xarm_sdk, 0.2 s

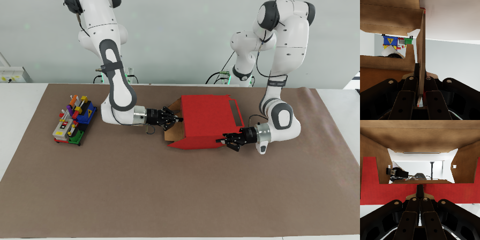R 467 -5 102, -8 96 -25, -100 -9 0, 0. L 563 166 78, 6 -98 -20, 99 8 -9, 4. Camera 1059 -56 891, -60 5 -80, 3 100 4
right.set_servo_cartesian([467.0, -4.8, 102.4, 179.7, 75.3, -85.3])
right.set_gripper_position(1)
left.set_servo_cartesian([562.7, 165.6, 78.1, -155.4, 77.3, 118.4])
left.set_gripper_position(38)

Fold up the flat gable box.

right.set_servo_cartesian([451.3, -4.6, 103.1, 179.5, 75.2, -85.3])
right.set_gripper_position(0)
left.set_servo_cartesian([559.8, 164.6, 75.1, -164.8, 77.6, 109.3])
left.set_gripper_position(0)
